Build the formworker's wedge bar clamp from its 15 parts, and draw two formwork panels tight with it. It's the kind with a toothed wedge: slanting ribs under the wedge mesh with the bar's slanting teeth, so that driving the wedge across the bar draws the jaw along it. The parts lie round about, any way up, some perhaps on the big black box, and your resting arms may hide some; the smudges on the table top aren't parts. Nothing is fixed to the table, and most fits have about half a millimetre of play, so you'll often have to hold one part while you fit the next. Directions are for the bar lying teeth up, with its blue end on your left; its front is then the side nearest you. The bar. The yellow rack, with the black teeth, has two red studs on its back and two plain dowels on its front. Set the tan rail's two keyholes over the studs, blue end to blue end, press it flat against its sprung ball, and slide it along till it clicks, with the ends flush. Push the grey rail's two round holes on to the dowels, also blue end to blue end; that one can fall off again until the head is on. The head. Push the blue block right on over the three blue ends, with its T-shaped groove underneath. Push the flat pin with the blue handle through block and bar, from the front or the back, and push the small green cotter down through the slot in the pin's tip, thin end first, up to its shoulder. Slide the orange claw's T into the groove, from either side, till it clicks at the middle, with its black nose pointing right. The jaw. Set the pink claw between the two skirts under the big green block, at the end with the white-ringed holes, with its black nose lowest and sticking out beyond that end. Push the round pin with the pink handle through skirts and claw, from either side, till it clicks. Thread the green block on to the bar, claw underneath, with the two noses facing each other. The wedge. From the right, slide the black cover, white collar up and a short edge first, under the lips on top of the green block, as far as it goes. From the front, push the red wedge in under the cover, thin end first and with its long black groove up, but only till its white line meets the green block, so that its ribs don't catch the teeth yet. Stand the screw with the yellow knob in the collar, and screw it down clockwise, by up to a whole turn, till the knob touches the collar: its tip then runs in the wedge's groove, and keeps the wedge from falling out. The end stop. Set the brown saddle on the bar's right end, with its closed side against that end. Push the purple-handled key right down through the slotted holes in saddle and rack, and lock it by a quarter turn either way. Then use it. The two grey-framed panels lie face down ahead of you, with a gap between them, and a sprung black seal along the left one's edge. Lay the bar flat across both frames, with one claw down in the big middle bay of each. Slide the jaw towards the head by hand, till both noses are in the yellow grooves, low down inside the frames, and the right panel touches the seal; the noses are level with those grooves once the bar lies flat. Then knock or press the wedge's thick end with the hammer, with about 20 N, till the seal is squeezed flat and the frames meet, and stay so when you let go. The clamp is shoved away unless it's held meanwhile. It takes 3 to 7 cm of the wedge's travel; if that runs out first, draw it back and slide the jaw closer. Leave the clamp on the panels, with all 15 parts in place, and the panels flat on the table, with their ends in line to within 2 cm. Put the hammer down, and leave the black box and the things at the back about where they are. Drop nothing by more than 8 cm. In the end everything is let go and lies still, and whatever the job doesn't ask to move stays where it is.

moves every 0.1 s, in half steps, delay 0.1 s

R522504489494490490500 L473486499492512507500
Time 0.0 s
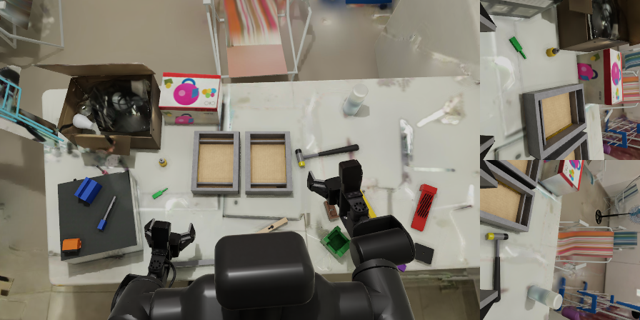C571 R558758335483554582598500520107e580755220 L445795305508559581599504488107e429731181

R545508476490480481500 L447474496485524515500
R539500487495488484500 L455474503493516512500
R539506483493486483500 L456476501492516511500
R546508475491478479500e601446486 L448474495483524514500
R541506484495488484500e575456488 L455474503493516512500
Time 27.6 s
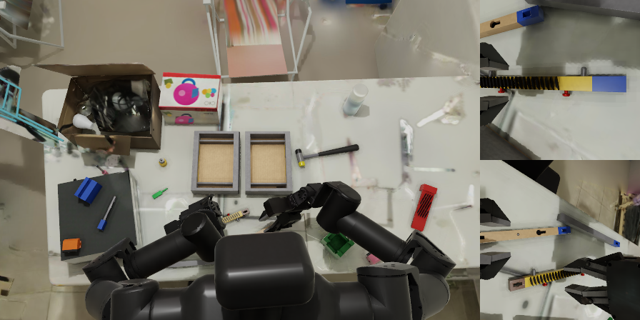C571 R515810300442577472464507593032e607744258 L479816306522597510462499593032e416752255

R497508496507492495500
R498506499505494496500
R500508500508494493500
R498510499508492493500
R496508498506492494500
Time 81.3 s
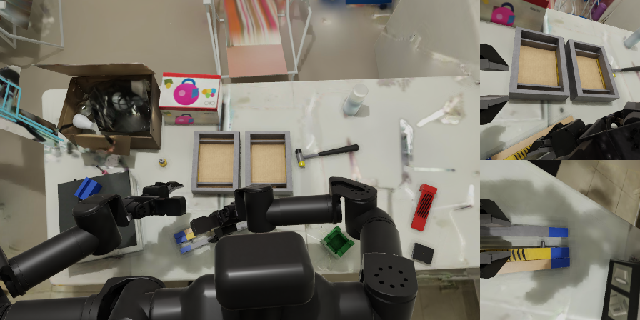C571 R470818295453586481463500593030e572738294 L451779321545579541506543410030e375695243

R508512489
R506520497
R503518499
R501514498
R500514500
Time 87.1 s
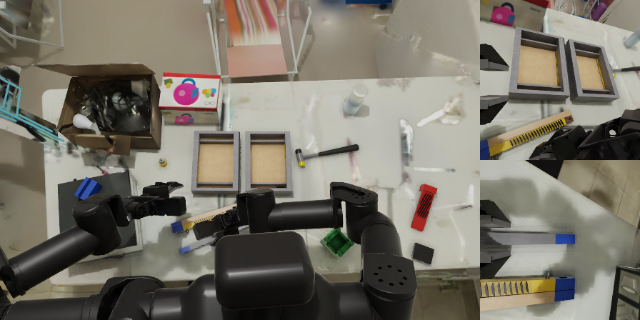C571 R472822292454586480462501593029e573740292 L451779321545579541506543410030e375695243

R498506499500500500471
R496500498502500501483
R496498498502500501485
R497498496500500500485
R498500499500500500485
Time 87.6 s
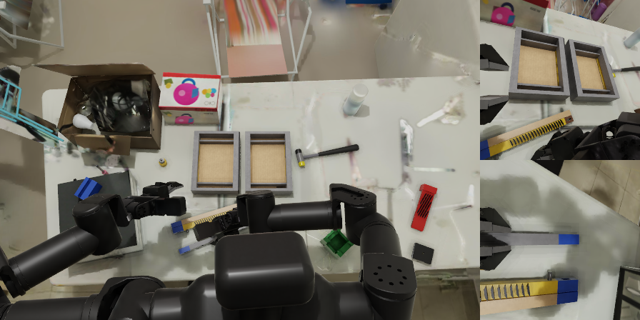C571 R472824292454587481463501593016e572741291 L451779321545579541506543410030e375695243

R493496510500504500490
R486494517500506500490
R487494516
R489498512499504502490
R491500513500506500490e493508492
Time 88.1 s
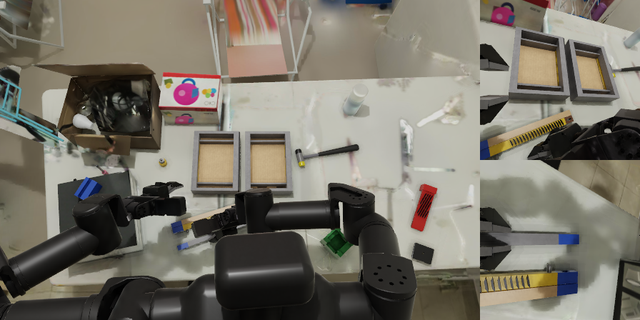C571 R470823295454587482466501594016e571741291 L451779321545579541506543410030e375695243

R489498512
R489498508499504502490
R491500513
R489500512499504502490
R491498509
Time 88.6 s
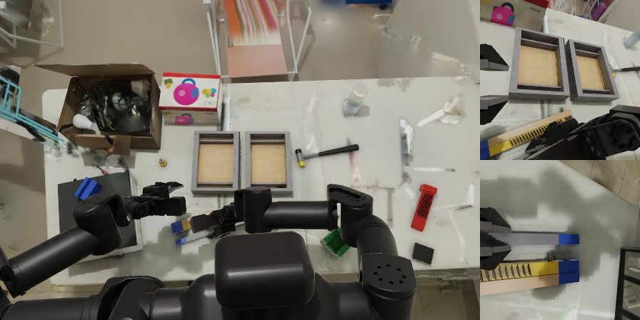C571 R469824298453587484469501595016e570742290 L451779321545579541506543410030e375695243

R494498503
R496498500
R496498500
R496498500
R496498500
R496498500
R496498500
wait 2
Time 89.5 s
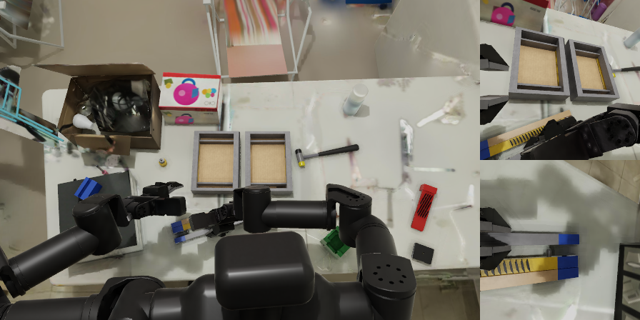C571 R468824299452587485470501596016e569742290 L451779321545579541506543410030e375695243

hold
hold
R503500499
R506500501
R506500501
R504502502
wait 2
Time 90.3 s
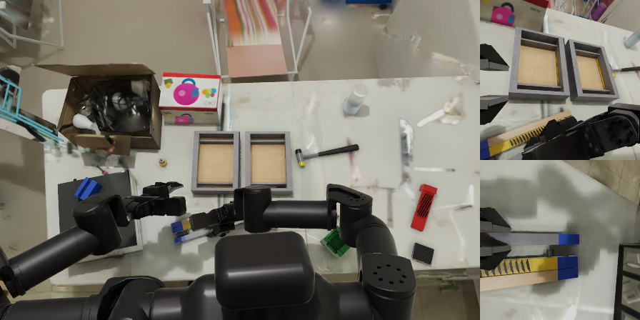C571 R468824299452586484470501595016e569742290 L451779321545579541506543410030e375695243

hold
hold
R502500501
hold
R502500501500502500514
R502500501500502500508
R503502499501500498506
R504502500
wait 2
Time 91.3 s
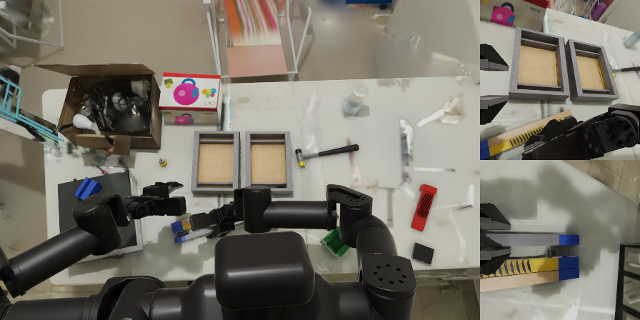C571 R468824299452587484471501596024e569742290 L451779321545579541506543410030e375696241

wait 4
R501492503 L471492498
R501482503 L441484495
R499480502 L442482502
R499480502 L440482502
R502480501 L437484498
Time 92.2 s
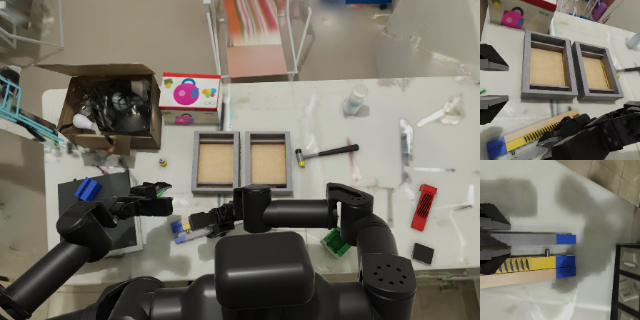C571 R468821299453587485470500596024e570742291 L443777321546579540506543410030e377704228

R502480501 L439488499
R502488501 L464492499
R494498511499500502540 L471494498
R492504519499500502540 L471494498
R490502522500502500540 L469494499
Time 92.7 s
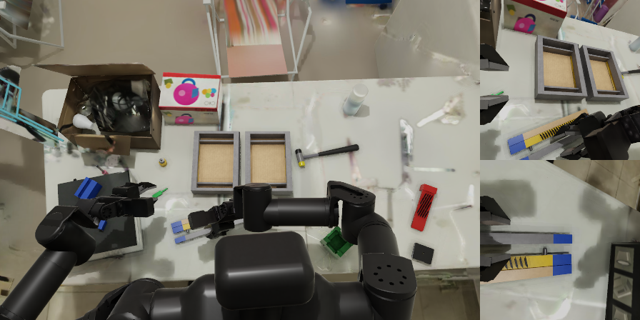C571 R468818299452587484470501595035e570741292 L433774320546579541506543410030e380706219

R490500518500500500529 L474494497e509510484
R491500513500500500517 L480496498
R494500511500500500507 L483496502
R493500508 L484496500
R493500510 L485496499
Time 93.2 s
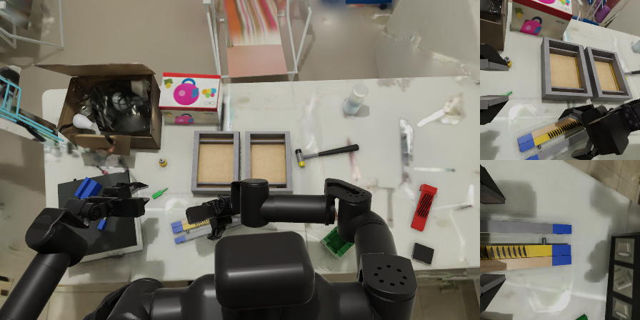C571 R466819303453587485470501596082e568740293 L427772319545579541506543410030e381707216

R493500510 L487496500
R495500509 L488498498
R497498505 L492500498
R497498501
hold
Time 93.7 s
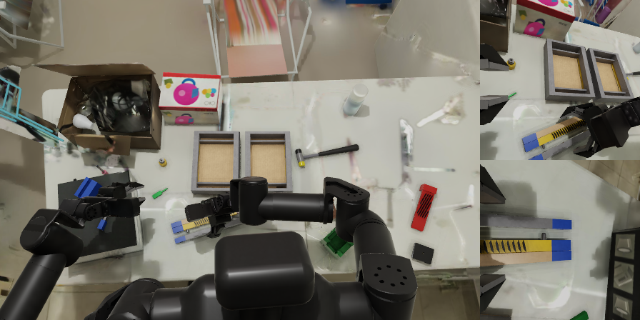C571 R466819305453587485470501596082e566740293 L424772319545579541506543410030e381707215

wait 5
R497516501
R494534499
R497546494
R497546494
R500528496
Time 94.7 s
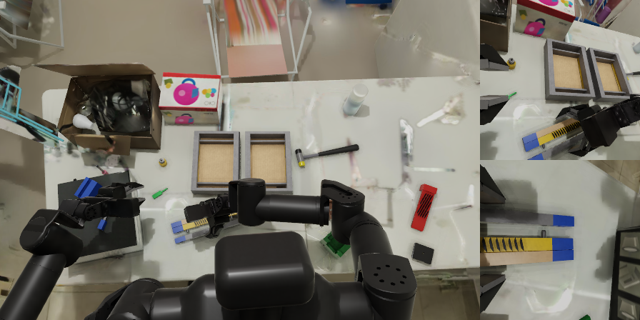C571 R464825305452586485470501595082e564741292 L424772319545579541506543410030e381707215

R500510500
R499502506
R500500509500500500495
R499498511500500500495
R498496512500500500494
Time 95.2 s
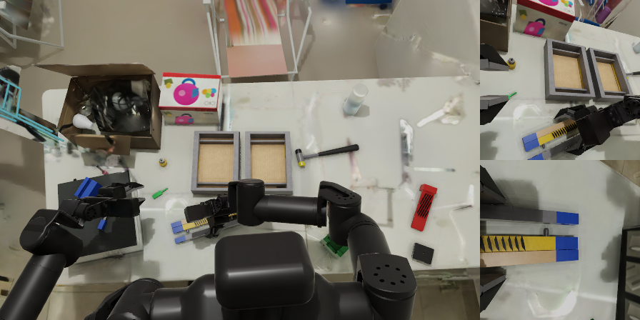C571 R464827306452587484470501596080e562742291 L424772319545579541506543410030e381707215

R498496512
R498498512500500500495
R498498512
R498498512500500500495
R500498513
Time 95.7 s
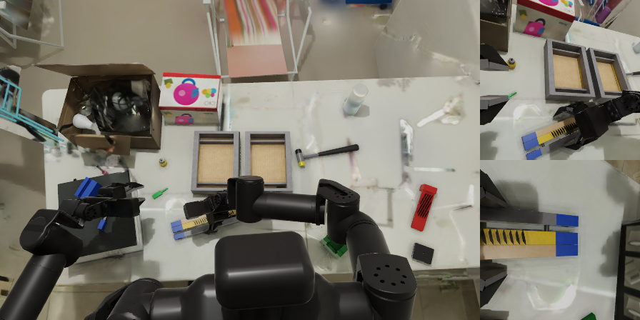C571 R463827308452586484470501595074e561741292 L424772319545579541506543410030e381707215

R500498513500502500495
R498498512
R502496505502500501488
R504494497502500501489
R507494495501500498485
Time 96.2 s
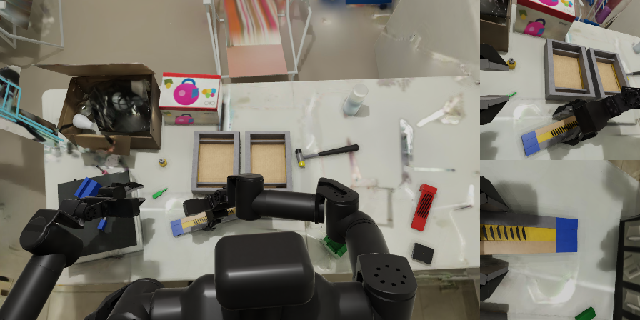C571 R463826309452586484470501595063e561741293 L424772319545579541506543410030e381707215

R508496493501500498490
R506498497500500500487
R506502501500500500491
R504504500500500500493
R504504500500500500493
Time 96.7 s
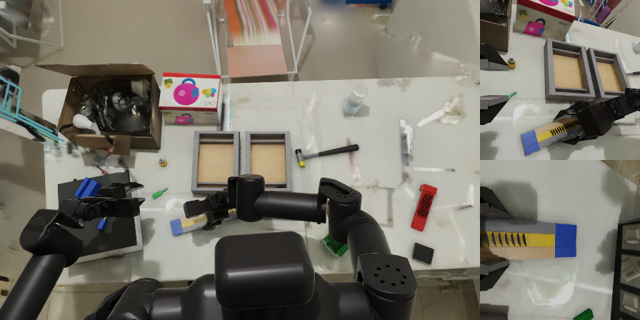C571 R463825308452586484470501595050e562740293 L424772319545579541506543410030e381707215

R504504502500502500493
R504504500
R506504501
R506504501
R504504500
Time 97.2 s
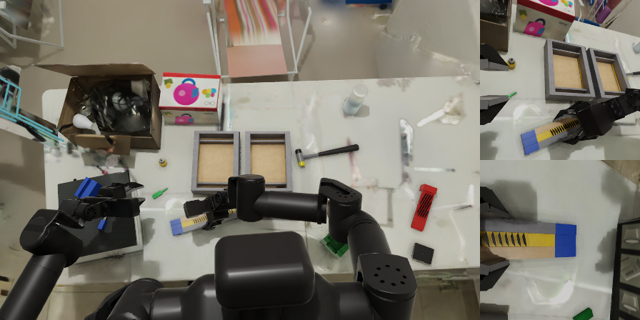C571 R463825309452586485471501596050e562741293 L424772319545579541506543410030e381707215

R504504500
R504504500
R504504500
R504504500
R504504500
R504504500
R504504500
R504502500
R504502500
R504502500
R503502499
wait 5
L490500501507512508528
L481500501516522518528
L476500503516526520519
L477500501516526520505
L473500504518526521500
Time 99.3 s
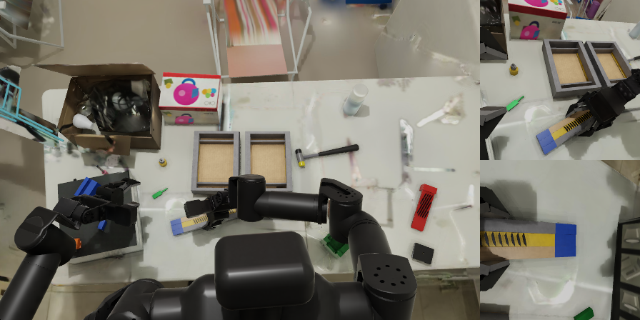C571 R463825309451586485471501596050e563741293 L421772319543580542490550414057e381707215

L474500502516526520500
L470500504516524520500
L468500505516526520500
L466500504516526520500
L463500505518526521500
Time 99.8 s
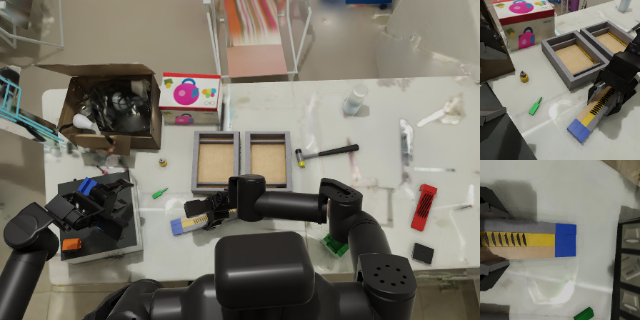C571 R463825309452586485471501596050e563741293 L414772319538581544457558431058e380705217

L461498504518526521500
L459496505516526520500
L458496507516526520500
L458496507518524521500
L458496507519524519500
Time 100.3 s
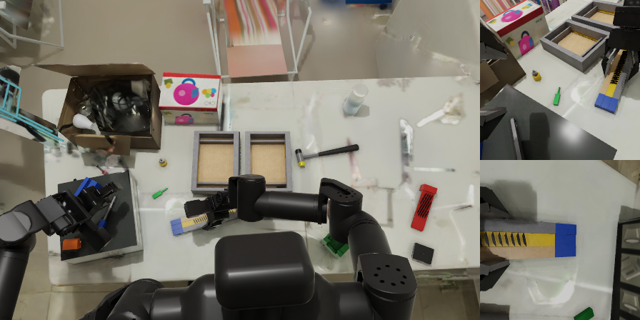C571 R463825309452586485471501596050e563741293 L404772320534581548431556454058e379704218

L458496507517526518500
L456496506516526520500
L458496507518526521500
L460496506518526521500
L461496504517526518500
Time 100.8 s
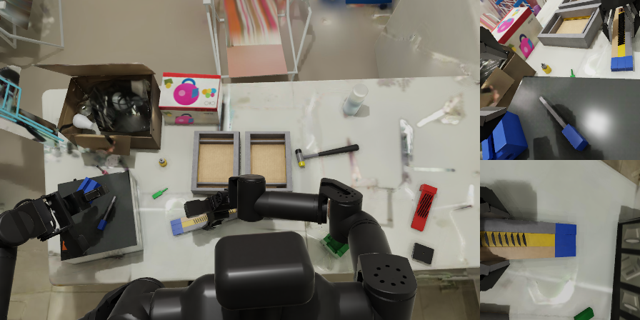C571 R463825309452586485471501596050e563741293 L392772320532579553413547482058e379704219

L466498504517526518500
L467502502516526520500
L471504503518526521500
L473506504518526521500
L478510499517526518500
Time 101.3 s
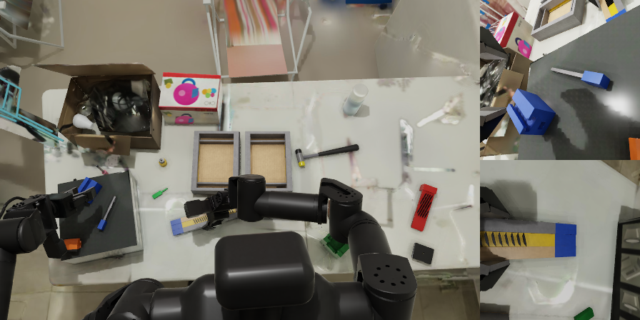C571 R463825309452586485471501596050e563741293 L383773321530576557406532508058e380704217

L480512498516526518500
L490512497508516511500
L490512497506514510500
L488510500509518512500
L489512499509516512500
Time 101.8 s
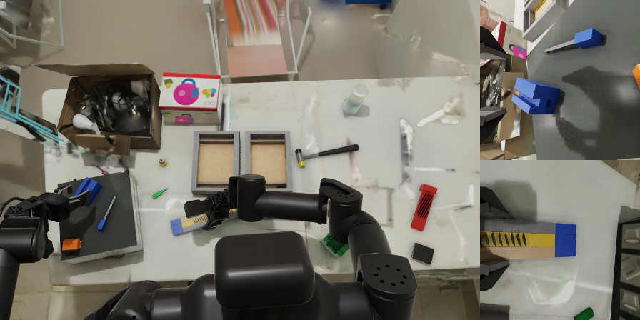C571 R463825309452586485471501596050e563741293 L378775321531573561406514531058e380703214

L495508497505508507500
L495508497504508505500
L493508501507512508500
L491512500508512511500
L493510501509514509500
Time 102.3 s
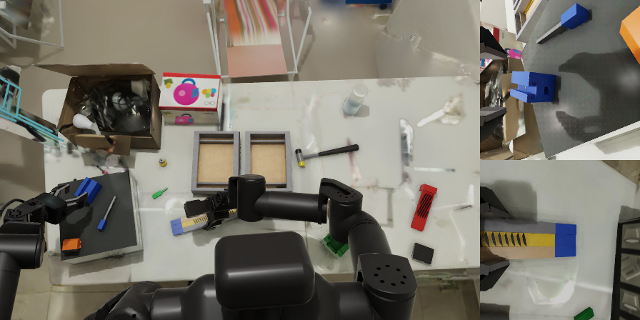C571 R463825309452586485471501596050e563741293 L375777321531571563409504541058e380703213

L496508498504510505500
L499504497
hold
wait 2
L512522520
L521544537
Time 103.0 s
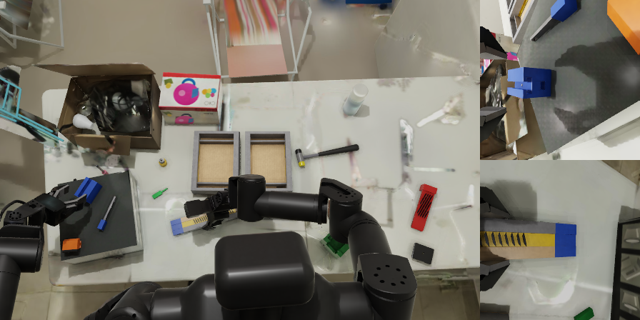C571 R463825309452586485471501596050e563741293 L374778321532571563411500546058e381703213

L518536526
L514532521
L514534528
L511522517500500500460
L504508502500500500460
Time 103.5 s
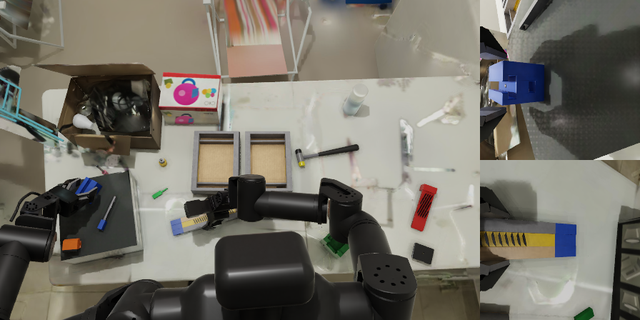C571 R463825309452586485471501596050e563741293 L379787329532571563411500546052e378702224

L500502500500500500460
L500500500500500500460
L500500500500500500460
L500500500500500500460
L500456500
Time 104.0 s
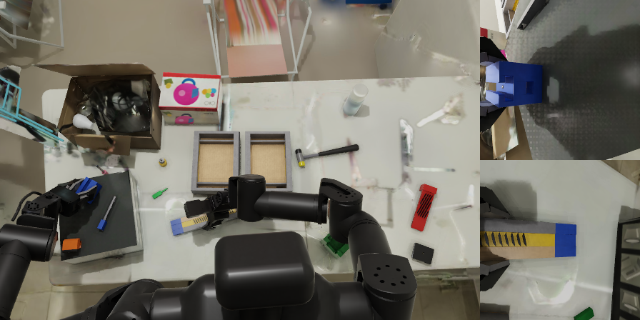C571 R463825309452586485471501596050e563741293 L379787329532571563411500546042e377702224

L500410500
L500428509
L501472507
hold
hold
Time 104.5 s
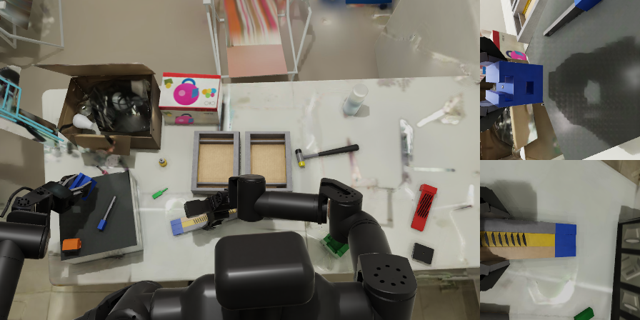C571 R463825309452586485471501596050e563741293 L379776329532571563411500546042e378701220

hold
hold
R506472501498502499460 L520502504493494492490
R509442500497506501490 L542502507484488484490
R496432507499504506490 L544498510485490485490
R502442508496516511490 L548496512484488484490
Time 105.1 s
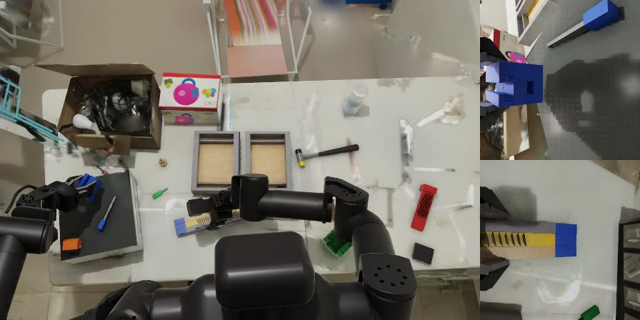C571 R467820308453587484474503597050e567740293 L384777329534573559409510540042e377701223

R525458509492528514490 L560500512479484480490
R535466507489534517490 L568500514478486477490
R531464506488534518490 L567502511477484476490
R529462505488532518490 L562502511476482478490
R531462506486532517490 L561502510476484478490
